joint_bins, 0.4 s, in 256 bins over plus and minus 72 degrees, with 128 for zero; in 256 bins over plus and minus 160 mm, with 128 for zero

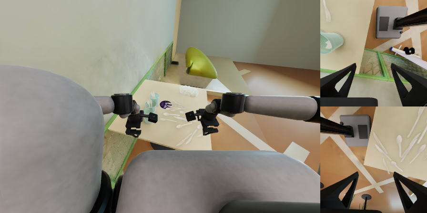R joints -54 72 -75 -141 -7 58 -58, 343 -175 229, -2 1 -100, 100 1 -2, 90. L joints -53 73 -75 -142 -6 59 -58, 331 178 227, -5 -1 -100, -100 -1 5, 89. Torso joints 720. Base. Camera 62 61 682, 69 -1 -72, 0 -100 1

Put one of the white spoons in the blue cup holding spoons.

128 128 128 128 128 128 128 254 128 128 128 128 128 128 128 253 128 138 116 129
